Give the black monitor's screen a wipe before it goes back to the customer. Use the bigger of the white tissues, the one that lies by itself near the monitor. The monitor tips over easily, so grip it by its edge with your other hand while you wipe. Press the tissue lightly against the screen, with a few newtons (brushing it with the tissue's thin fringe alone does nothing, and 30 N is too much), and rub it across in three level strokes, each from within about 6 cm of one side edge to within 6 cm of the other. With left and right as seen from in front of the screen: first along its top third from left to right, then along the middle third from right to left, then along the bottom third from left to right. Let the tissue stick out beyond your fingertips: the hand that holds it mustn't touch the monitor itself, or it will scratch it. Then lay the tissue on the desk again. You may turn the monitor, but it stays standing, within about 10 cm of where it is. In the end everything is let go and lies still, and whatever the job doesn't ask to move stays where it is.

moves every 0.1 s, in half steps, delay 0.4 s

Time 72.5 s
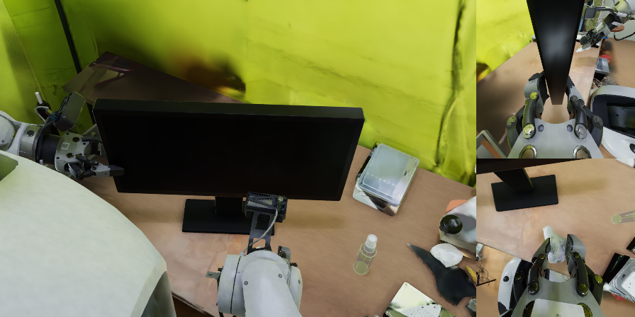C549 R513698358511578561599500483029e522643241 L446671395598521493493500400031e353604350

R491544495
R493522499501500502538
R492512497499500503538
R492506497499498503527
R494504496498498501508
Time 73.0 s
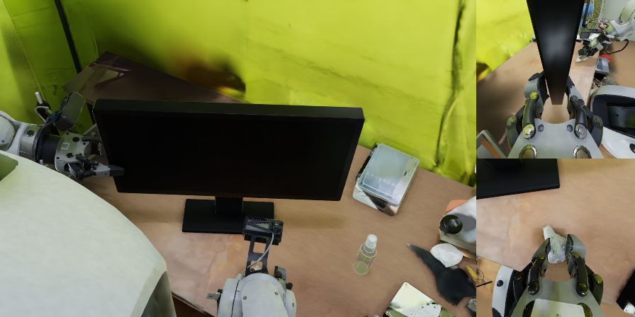C549 R513713357511578561599500483034e519644242 L446671395598521493493500400031e353604350

R496504495
R497504497
R497502497
R498482496500496500500
R498460494500494500500
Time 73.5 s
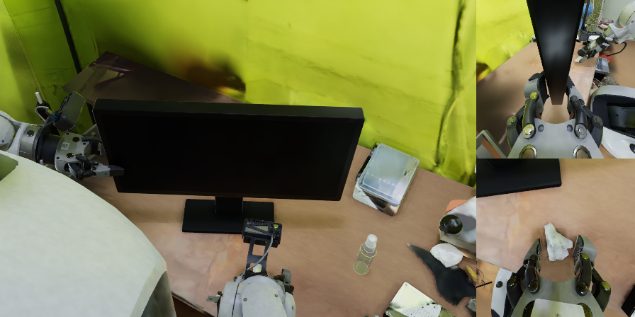C549 R512713357510579561599500484066e519644242 L446671395598521493493500400031e353604350

R497454488503482501500
R497460482504468500500
R506472478504472498500
R507478482503478497500e529482477
R504488490501488497500
R505496496
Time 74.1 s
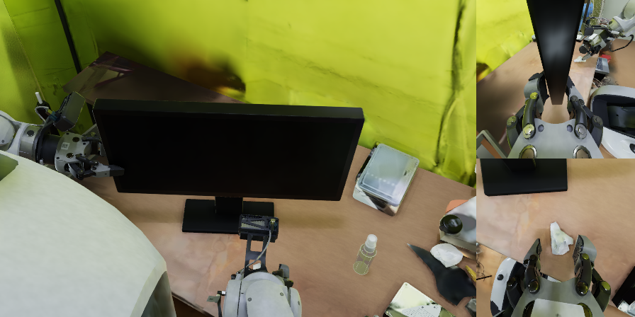C549 R510706355500578563600502497066e523642239 L446671395598521493493500400031e353604350

hold
hold
R505518507500504500500
R505532513500508500500
R504534516500508500500
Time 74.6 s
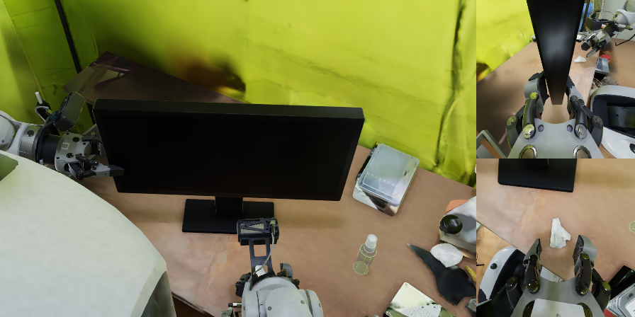C549 R511704353496577563600500506066e527640236 L446671395598521493493500400031e353604350

R498526516501506502500
R499522513501506502500
R498516512
R499514509500504500500
R499508507
R496508506
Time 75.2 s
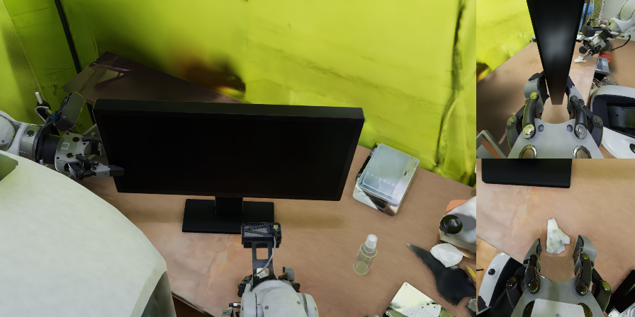C549 R512710355499577563600501501066e525641238 L446671395598521493493500400031e353604350

R498510505
R497512503
R497508503
R495502504500500500494
R496502502500500500494
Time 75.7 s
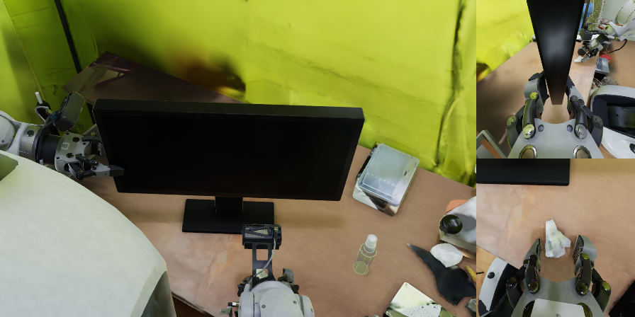C549 R513713356500578563600500499066e524642240 L446671395598521493493500400031e353604350

R496502502500500500487
R496502500501500502487
R496504500501500502487
R496504500498500501487
R497504497498500501487
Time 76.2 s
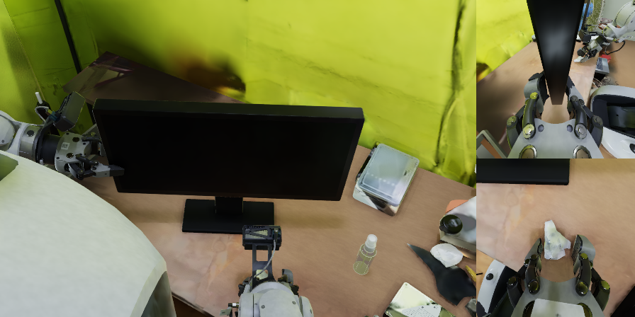C549 R513714356501577564600500499055e523643240 L446671395598521493493500400031e353604350

R495504498498498501487
R495504498498498501487
R497504497498500501487
R497504497500500500487
R497504497500500500494
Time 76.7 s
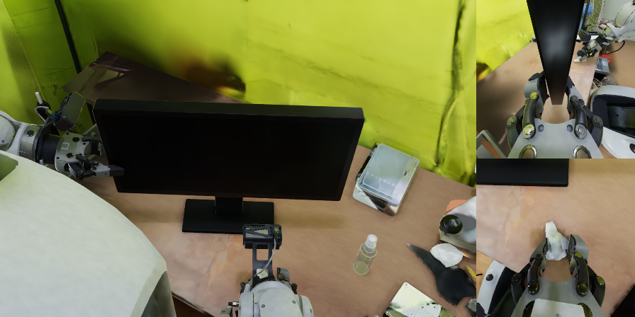C549 R513714357501577564600500499035e523643241 L446671395598521493493500400031e353604350

R497504497498500501494
R498504494498500501494
R498504494498500501504
R497480497
R496454495501500502500
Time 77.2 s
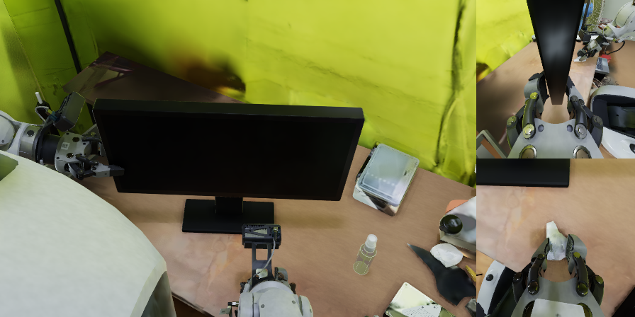C549 R513714357501577564600500499032e523642240 L446671395598521493493500400031e353604350

R487418510508500499500
R477404516510502498500
R448406526510500498500
R427418529509500501500
R413426537510500502500
R412430539509500501500
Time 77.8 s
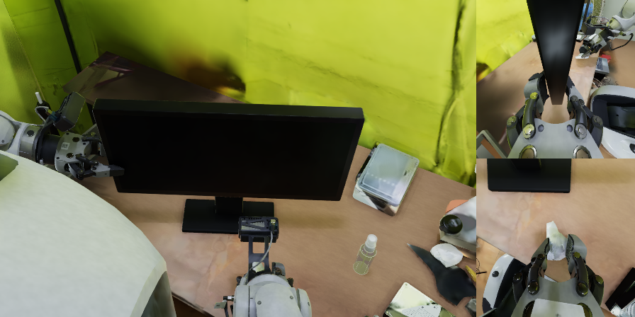C549 R509702357501576565600500498032e523642240 L446671395598521493493500400031e353604350

R409430541509500501500
R409428541512500502500
R409430541512500502500e438512544
R410432538510500502500e434508545
R412428537508502503500
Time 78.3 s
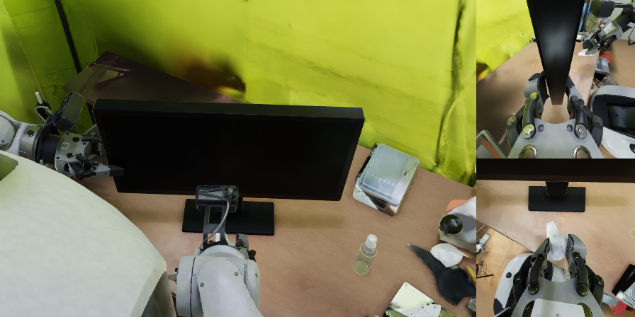C549 R490687363502574568600499498032e514645245 L446671395598521493493500400031e353604350

R419422539509502501500
R424414541509500501500
R455442528507500501500e476498541 Le503500501
R487470514505500502500e509500527 Le503500501
R477460516504502500500
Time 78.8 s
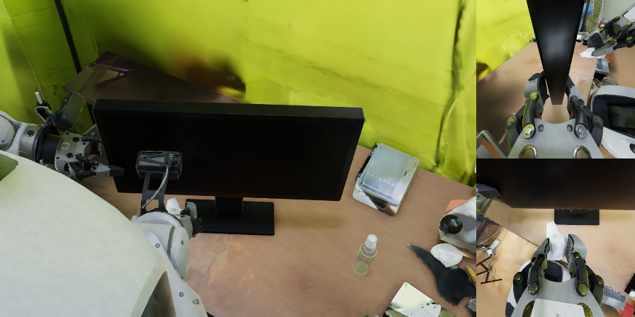C549 R468671370503570572600499497032e502647256 L446671395598521493493500400031e353604350

R481462517e495498535 Le503502501
R487472514e512498528 Le503502501
R484458518504500498500
R485458517e495494535 Le503502501
R468434527509500501500
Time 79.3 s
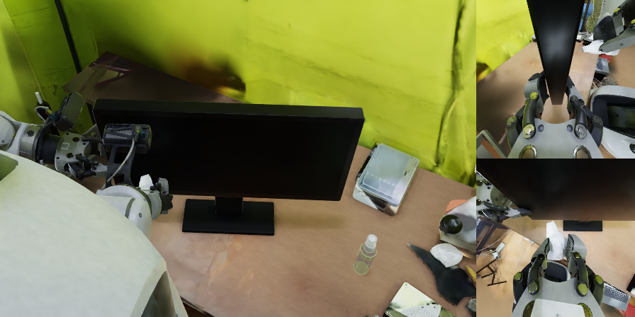C549 R459661375502567574600501497032e497646265 L446671395598520493493500400031e353604350

R482456519e490492533 Le503502501
R475450519507500501500
R491472510e501494528 Le503502501
R483458516
R492470512
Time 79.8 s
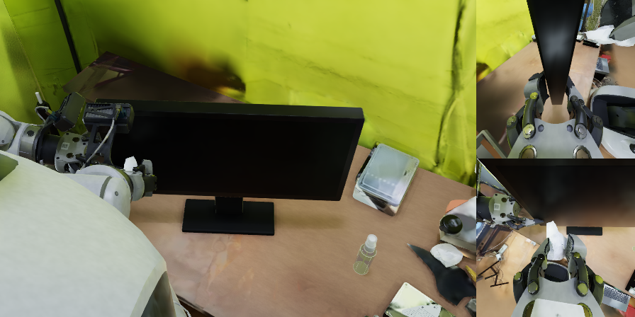C549 R454652378502566575600500497032e495645274 L446671395598520493493500400031e353604350

R496478510
R504492505
R504492505
R503492503
R503492503
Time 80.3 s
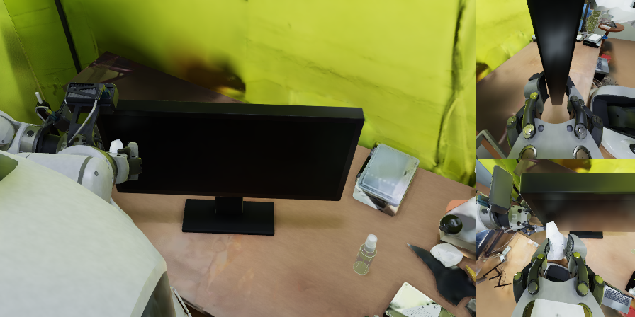C549 R451647380502565576600500497032e493643278 L446671395598520493493500400031e353604350

R503492503
R502496504
hold
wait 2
R501498513
R502496521
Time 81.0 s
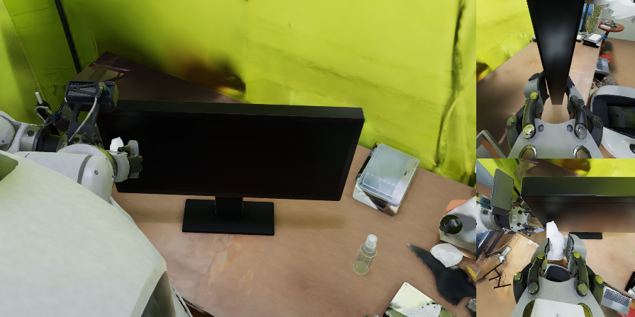C549 R451646380502565576600500497032e493643279 L446671395598520493493500400031e353604350

R500496522e479494502
R501498517e478496499
R498502512
R499502509
R498500512
R499498513
R501498513
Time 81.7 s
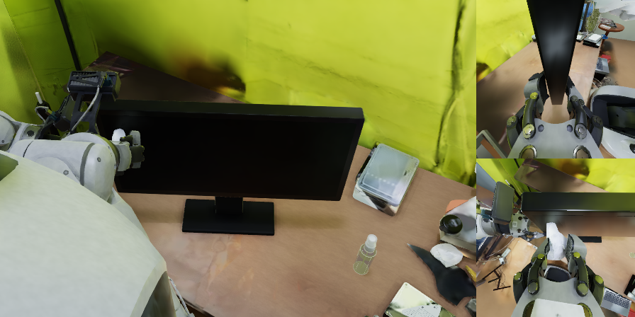C549 R452646385503565576600500496032e490642280 L446671395598520493493500400031e353604350

R500500506
hold
hold
hold
R518500501
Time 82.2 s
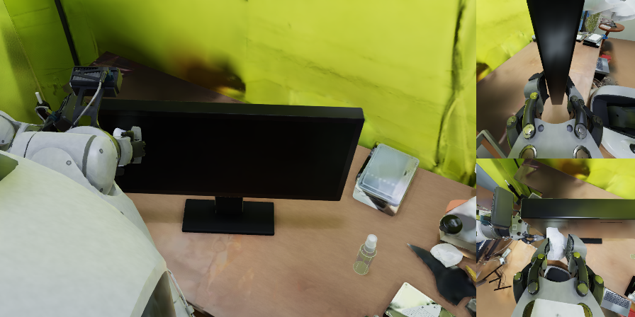C549 R451645387502565576600500497032e490642282 L446671396598521494493500400031e353604350

R535500500
R563500500
R580500499
R574500499
R574500499e518510475
R580500499e516510471
R582502500503506501500
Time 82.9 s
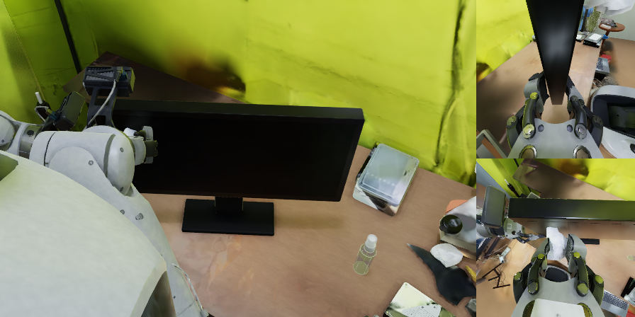C549 R460645386501565576600501498032e494643280 L446671396598521494493501400031e353604350

R582500500502506499500
R587498500
R584498499e520506481
R584498499e515504479
R584498499
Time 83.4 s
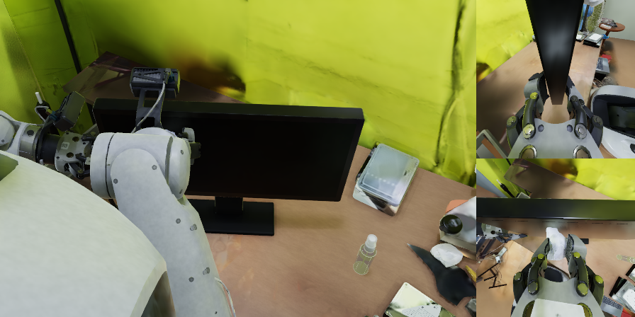C549 R476646386501565576600501498032e500645275 L446671396598521494493501400031e353604350

R584498499
R587496500
R587496500
R585494501503504497500
R585494501
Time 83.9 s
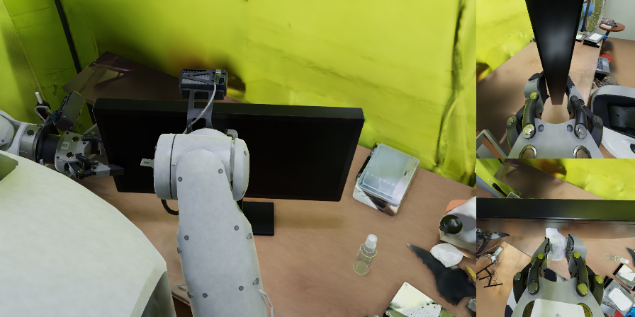C549 R495646385501566575600501498032e507646272 L446671396598521494493501400031e353604350

R587494500
R585492501504504498500
R584492499
R585494501
R582496500
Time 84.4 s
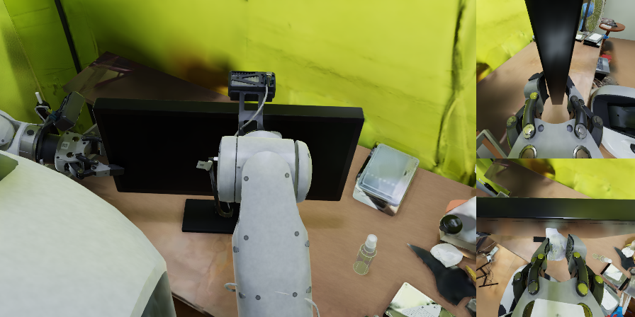C549 R511646384501566575600501498032e514646270 L446671396598521494493501400031e353604350

R576494500
R565494501
R556496500
R546496500e538490493
R535496500e538490493
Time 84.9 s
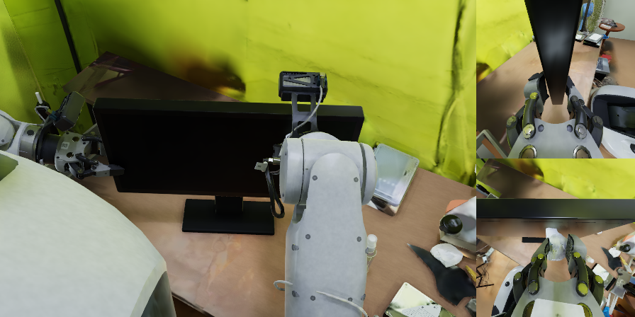C549 R529646384501565576600502497032e521645268 L446671396598521494493501400031e353604350

R530496500
R524496501
R524496501
R522496500
R520496500e527490493
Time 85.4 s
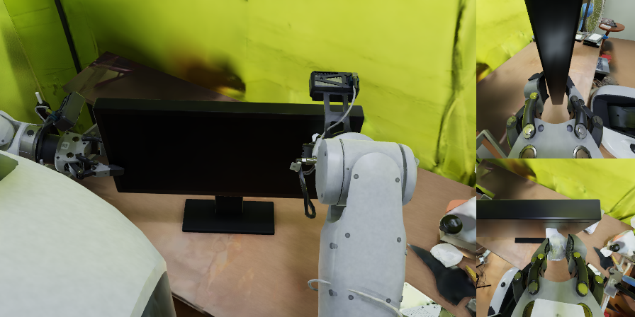C549 R538646383502565576600501497032e527643267 L446671396598521493493501400031e353604350

R520498500e531490491
R518498501
R512498502
R507498501
R504498500
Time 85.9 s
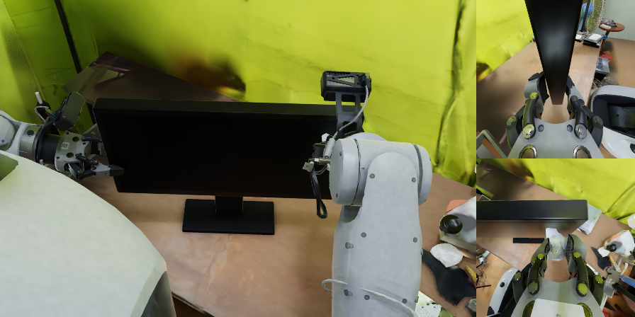C549 R542646383502565576600501496032e531642267 L446671396598521493493501400031e353604350

R504498500
R504498500
R504498500
hold
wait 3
R501498487
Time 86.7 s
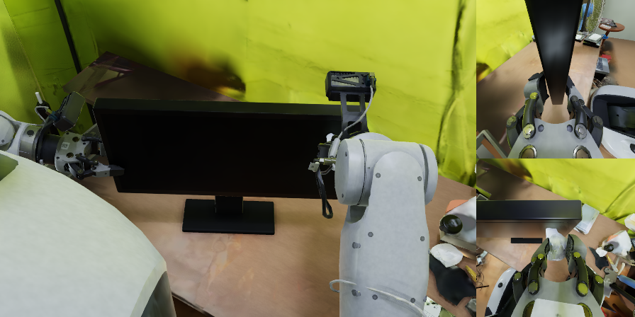C549 R543646383502565576600501496032e532642265 L446671396598521493493501400031e353604350

R499498472
R495524472
R491548478 L500498504
R492572486e498502460
R494582492e498500464
R492566491494498500500
R490548498
R491540508
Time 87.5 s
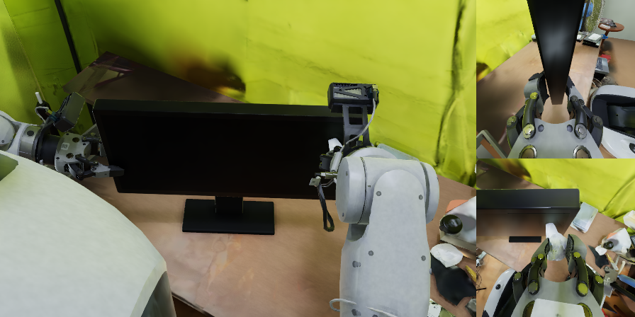C549 R544650380504562578600500495032e532642260 L446671395598521493493500400031e353604350

R490530517
R489512524
R473502518
R456504508
R428504504
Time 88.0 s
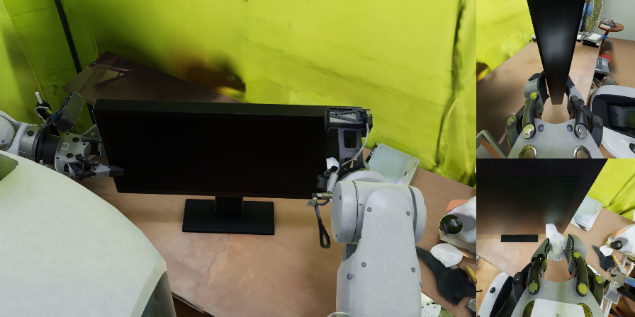C549 R544661381504564577600500495032e531643257 L446671395598521493493500400031e353604350

R413502504
R416504503500494504500
R418502502500496504500
R415502504
R408502504499494503500
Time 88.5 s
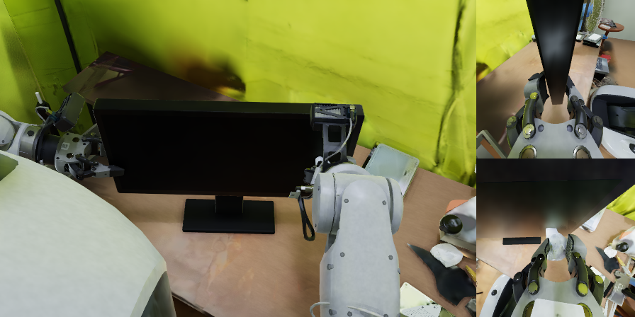C549 R536661384506564576600499494032e528644260 L446671395598521493493500400031e353604350

R408502502499494503500
R408502502
R409502501500496504500
R409500501500496504500
R408500502500494504500
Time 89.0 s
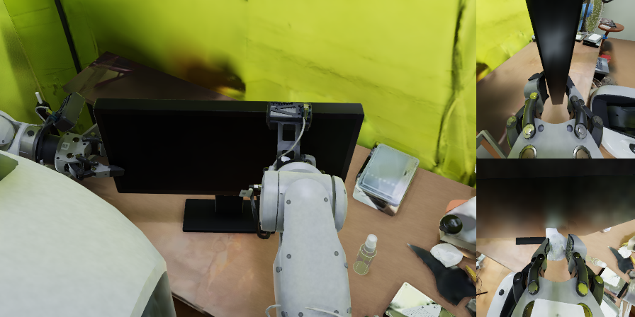C549 R520661385506564576600498494032e521646262 L447671395598520493493500400031e353604350

R409500501500494504500
R412502502
R409502501
R411500501
R411498501e451500512
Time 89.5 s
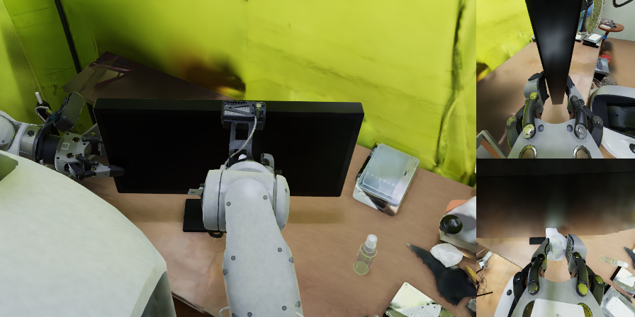C549 R502662386505564577600499494032e513647264 L447671395598520493493500400031e353604350

R409498501e449498513
R409500501
R411500501
R411498501
R412496502
